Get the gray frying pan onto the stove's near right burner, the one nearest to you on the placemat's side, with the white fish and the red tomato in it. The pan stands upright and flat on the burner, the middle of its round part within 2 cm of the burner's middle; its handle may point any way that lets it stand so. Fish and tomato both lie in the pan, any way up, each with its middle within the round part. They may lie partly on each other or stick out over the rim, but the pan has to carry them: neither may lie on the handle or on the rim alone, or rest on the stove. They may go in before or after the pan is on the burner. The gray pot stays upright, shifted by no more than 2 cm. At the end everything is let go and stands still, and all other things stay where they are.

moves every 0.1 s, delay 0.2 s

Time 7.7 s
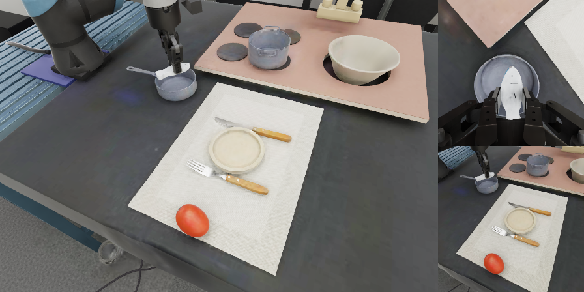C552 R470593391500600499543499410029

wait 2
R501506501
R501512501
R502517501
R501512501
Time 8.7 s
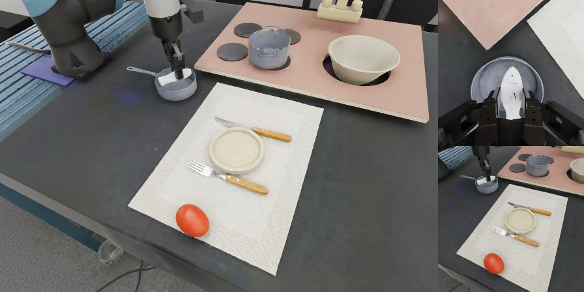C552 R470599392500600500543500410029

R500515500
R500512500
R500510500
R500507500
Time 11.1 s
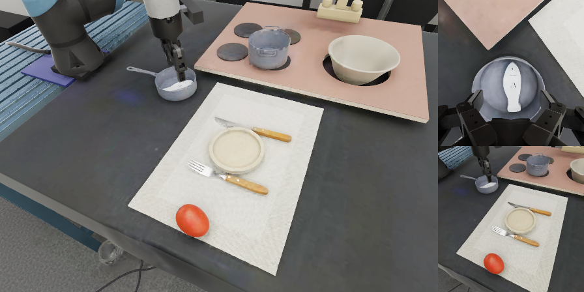C552 R470599392500600500543501410078

hold
hold
R503498495500502500500
R510495482500506500500
R519491462500513500500
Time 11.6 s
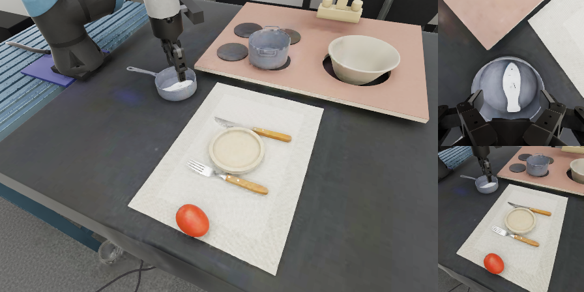C552 R470599392500600500542500409078

R528488441500520500500
R532487422500526500500
R533487408500531500500
R529489396500534500500
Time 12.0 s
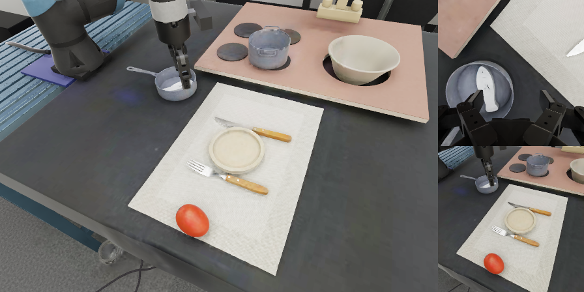C552 R478595377500600500526500403078

R524491389500535500500
R516495386500535500500
R508499389501535500500
R501503395501533500500
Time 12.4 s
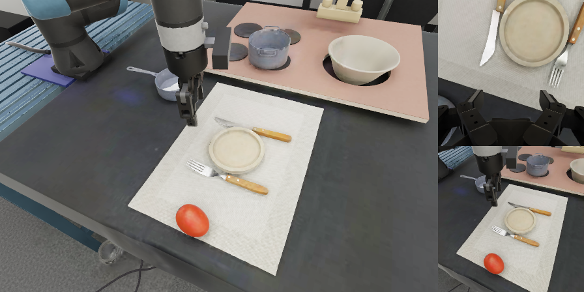C552 R488590339500600500484500401078

R495505406501530500500
R492506421500525501500
R491506440500520501500
R493505463500512501500
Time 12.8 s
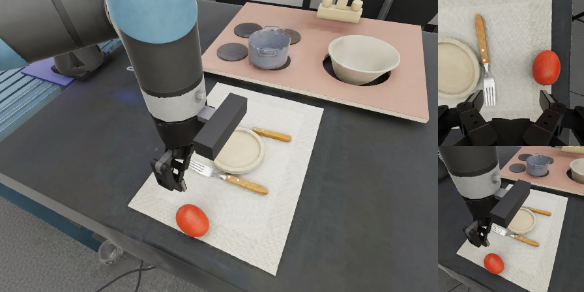C552 R488591303501600500447500415078

R495504484501505500500
R498503496
R499503500
R499503500
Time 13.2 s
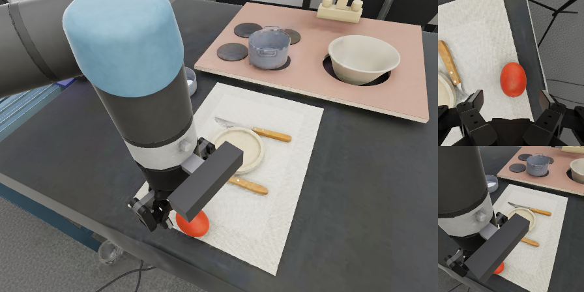C552 R486591290500600500436500423078

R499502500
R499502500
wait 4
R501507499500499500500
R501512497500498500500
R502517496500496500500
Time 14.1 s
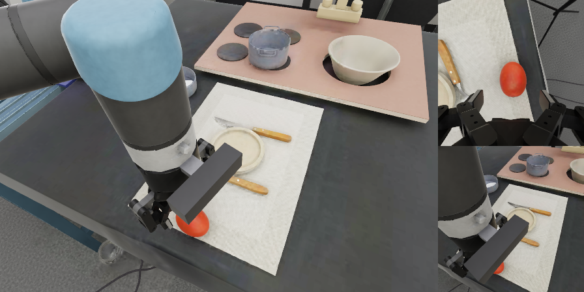C552 R486592290500600501436500423078

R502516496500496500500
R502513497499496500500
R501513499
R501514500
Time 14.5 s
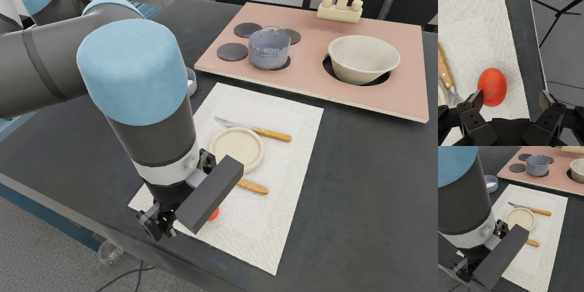C552 R486598289500600501439500421078

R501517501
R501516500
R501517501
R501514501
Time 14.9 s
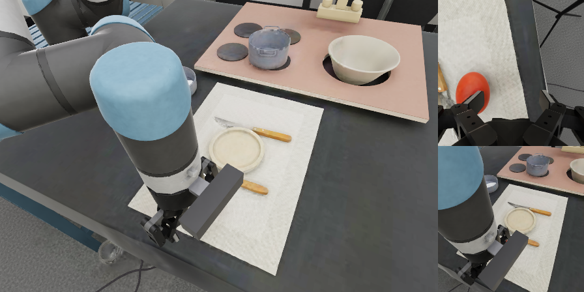C552 R486602288500600500440500420078

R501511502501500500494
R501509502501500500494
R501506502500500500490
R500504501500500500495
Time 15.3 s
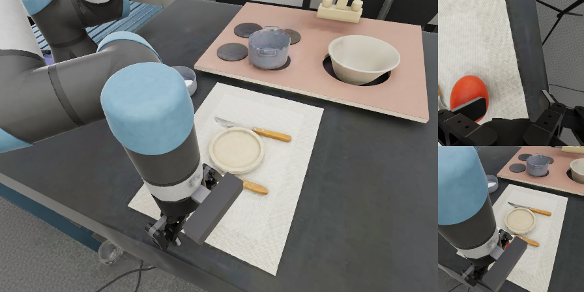C552 R486607288500600500440500420075

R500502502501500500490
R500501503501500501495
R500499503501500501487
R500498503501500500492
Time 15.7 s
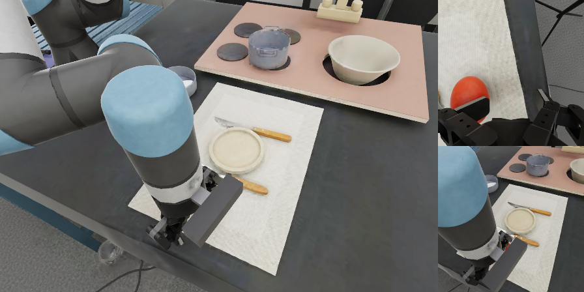C552 R486607288500600499439500420065

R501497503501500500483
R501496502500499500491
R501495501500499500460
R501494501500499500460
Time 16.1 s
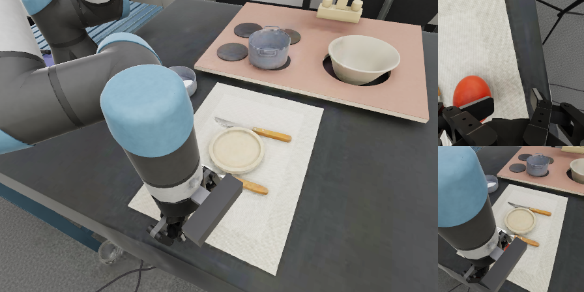C552 R486607288500600500439500421050

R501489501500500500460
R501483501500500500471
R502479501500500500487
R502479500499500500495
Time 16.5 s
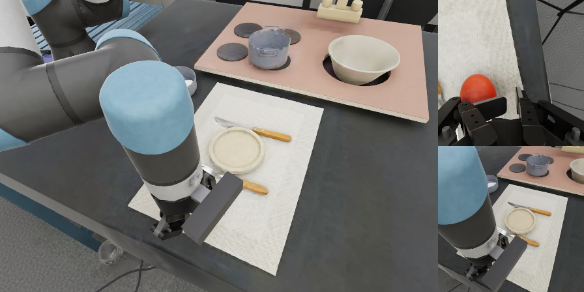C552 R486605289500600501440500420009

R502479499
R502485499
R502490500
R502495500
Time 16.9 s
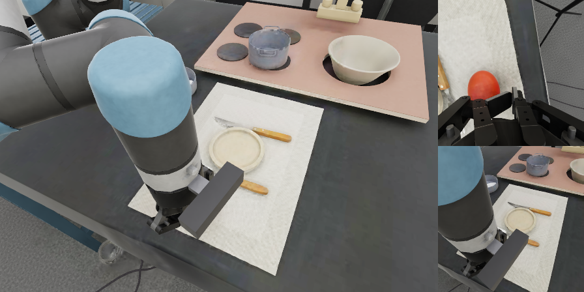C552 R486600289499600500439500420003

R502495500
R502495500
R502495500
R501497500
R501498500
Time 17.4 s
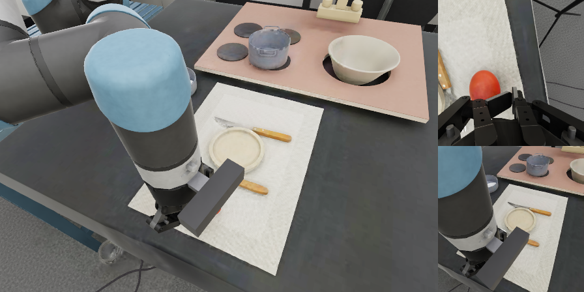C552 R486599289499600500439500420003

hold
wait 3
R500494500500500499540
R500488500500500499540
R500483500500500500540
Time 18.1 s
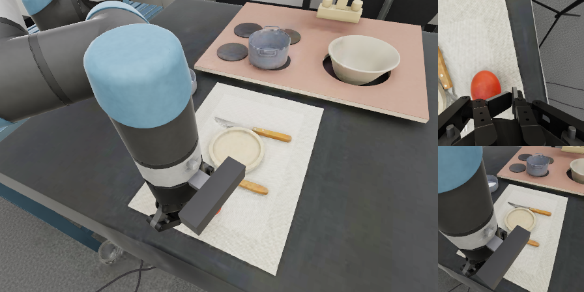C552 R486598289500600500440500420003

R499484500500500500540
R499490500500500500540
R500496500500500500536
R500501500501500500523
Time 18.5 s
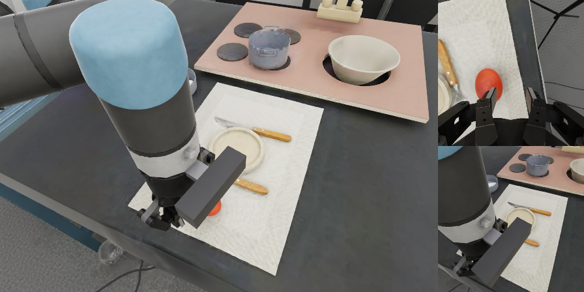C552 R486593289500600500440500420049

R500501500501500500510
R499502500
R499502499
R499502499
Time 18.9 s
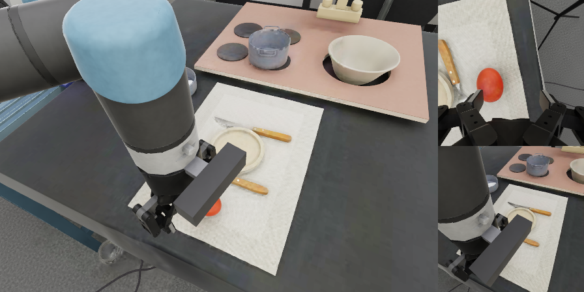C552 R487592289500600500440500420078

R499502500
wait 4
R506501509500495500500
R516501527500487500500
R520500534500484500500
R514498523499489500500
R505497507499496500500
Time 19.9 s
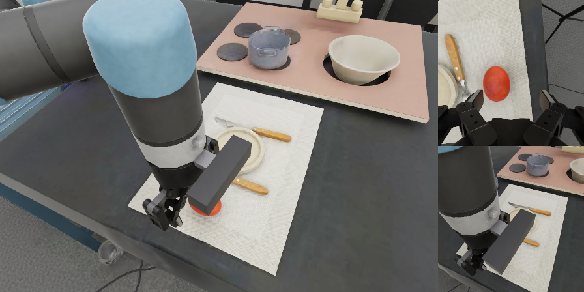C552 R489593294500600501447501415078

R502497501
R501497501
R501497501
R501496500
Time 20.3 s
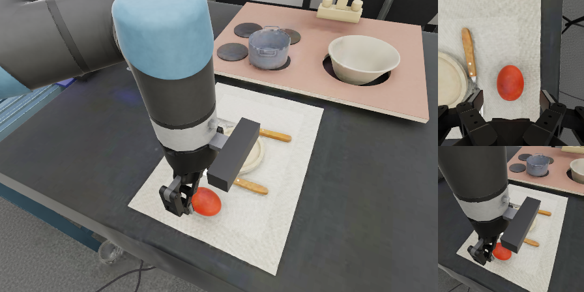C552 R491593297500600500453500412078

R501497500
hold
hold
hold
hold
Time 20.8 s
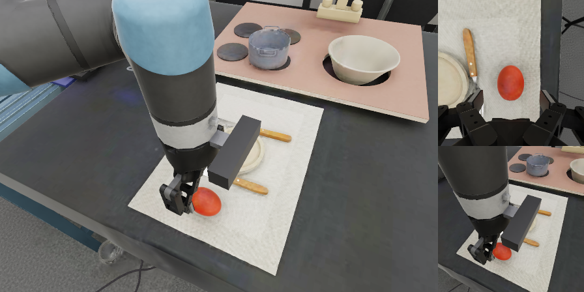C552 R492592298500600500453500412078

hold
R500506500
R500512501
R500517501
R500519501
R500516501
R500517501
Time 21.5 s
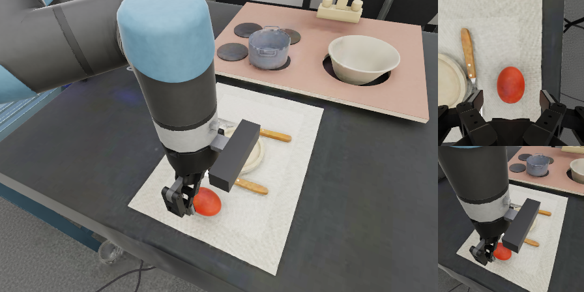C552 R492595298500600499453500412078

R500518501
R500522501
R499522502
R499521502
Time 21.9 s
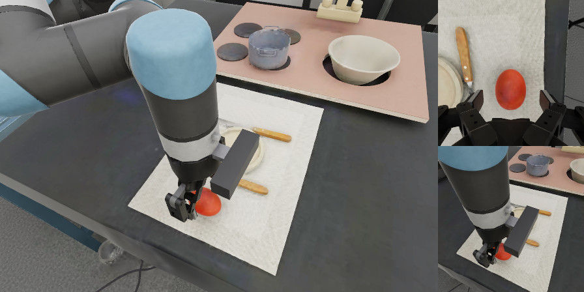C552 R492600297500600499453499412078

R499517501
R499514501501500500494
R499513501501500500494
R499511501501500500489
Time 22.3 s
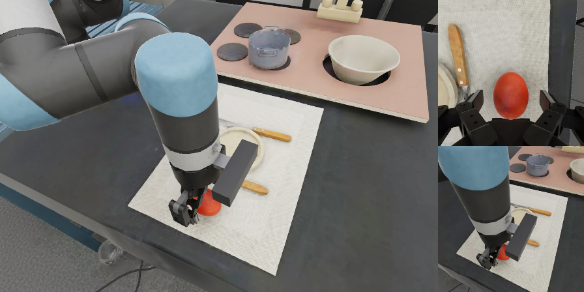C552 R492605298500600499453499412078

R499508500501500501495
R499504501501500501490
R499502501501500500495
R499501501501500500487
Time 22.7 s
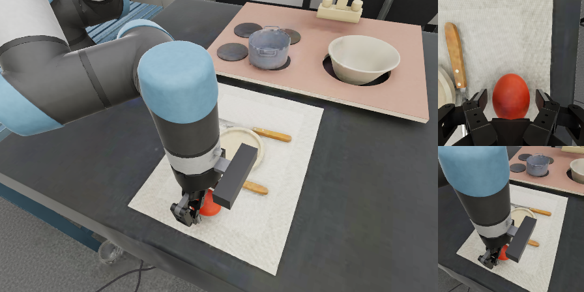C552 R492607298500600500453500412067

R499499500500500500492
R499498500500500500483
R500497500500500500490
R500497500501500500460
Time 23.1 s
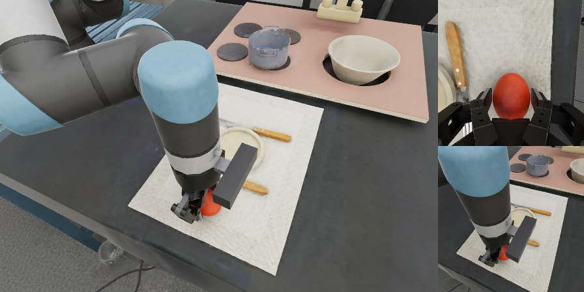C552 R492607298500600500453500412054

R500496500500500500460
R500491500500500500460
R499486499500500500460
R499483499500500500460
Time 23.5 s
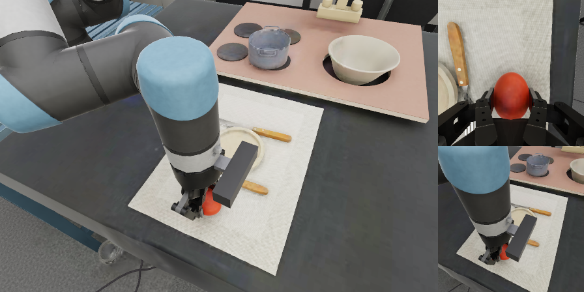C552 R492605298500600500453500412044

R500483499500500500460
R500484499
R500489499
R500495499
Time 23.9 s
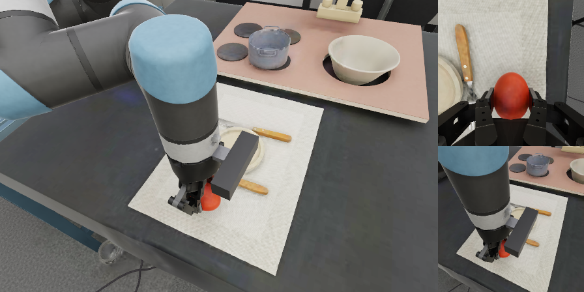C552 R492600298500600500453500412044

hold
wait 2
R500497506
R500491525
R499483553500502500490
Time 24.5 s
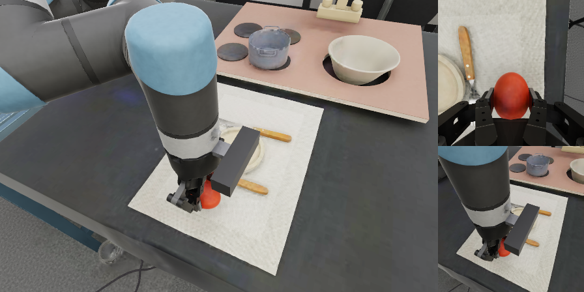C552 R492598298500600500453500412044

R497478580500503500490
R491476601500504500490
R482479616500504500490
R472484624500504500490
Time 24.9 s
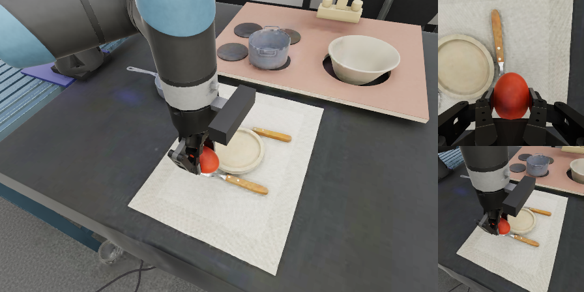C552 R491592318500600500451500413044

R463492625500504500490
R457500619500504500490
R454508607500504499490
R456512589500503499490
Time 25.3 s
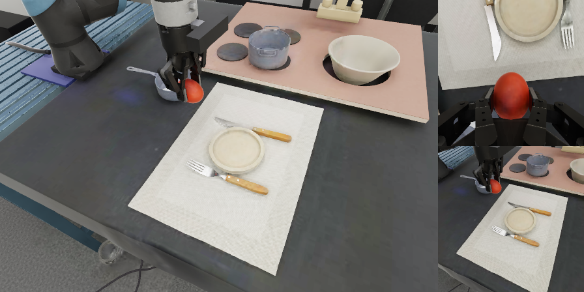C552 R481587363499600500447500415044

R463513567500503500490
R476510541
R490505518
R498502504
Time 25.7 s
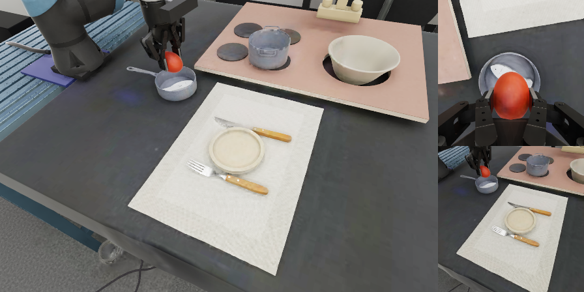C552 R467590393500600500443500418044

hold
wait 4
R499507501
R499513501
R498517500
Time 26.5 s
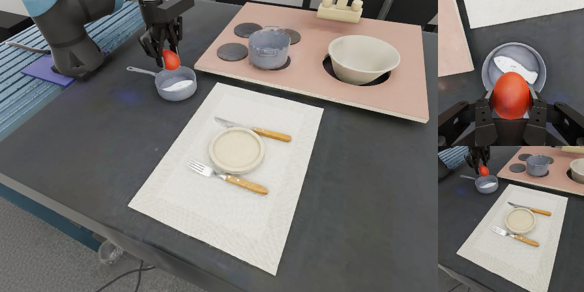C552 R466591396500600500443500418044

R499512500
R499512500
R500513500
R499516500
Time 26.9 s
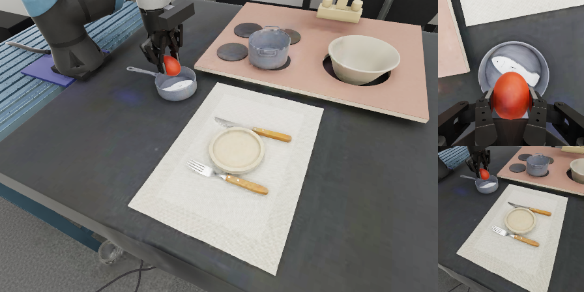C552 R465596396500600500443500418044

R500513501
R499510501
R500508500
R499506500
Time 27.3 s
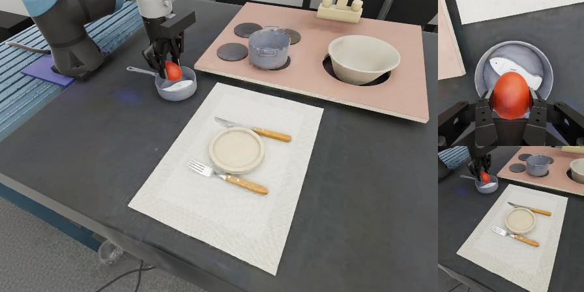C552 R465600396500600500443500418044

R500504500
R499502501500500500514
hold
R500501500500500500512
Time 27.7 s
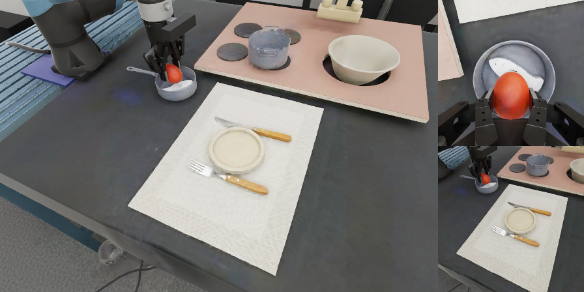C552 R465602396500600500443500418044

R500500500500500500509
R500499500500500500506
R500498500500500500508
R500492500500500500516
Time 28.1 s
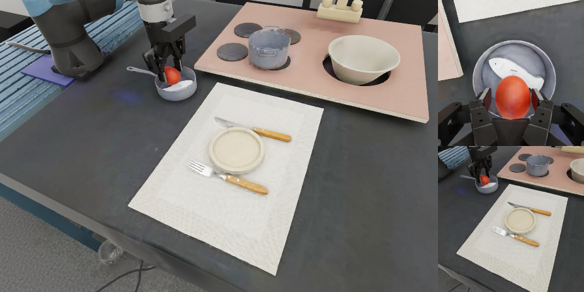C552 R465602396500600500443500418056

R500487499500500500509
R501482499500500500508
R501482499
R501482499
